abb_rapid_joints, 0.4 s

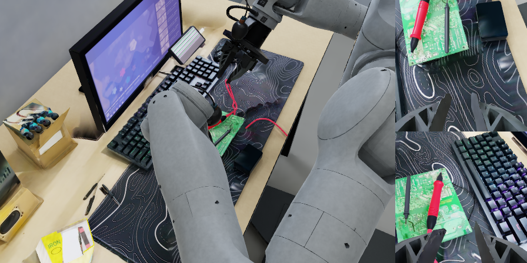R joints -98 -54 92 -127 -13 47 77, 336 -115 156, 28 61 -74, 91 -42 0, 33. L joints 59 -18 -46 -129 -6 29 -67, 286 131 160, 4 -41 -91, -95 26 -16, 24. Camera 70 574 852, 28 -56 -78, -90 -44 0
T_ROB_R: MoveAbsJ [-98.1,-54.0,91.9,-127.1,-13.2,47.0,77.3], vmax, fine, tool0;
T_ROB_R: g_MoveTo 32.8;
T_ROB_L: MoveAbsJ [59.1,-17.8,-45.9,-129.3,-6.4,28.9,-67.5], vmax, fine, tool0;
T_ROB_L: g_MoveTo 23.9;

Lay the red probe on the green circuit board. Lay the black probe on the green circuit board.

Stop;
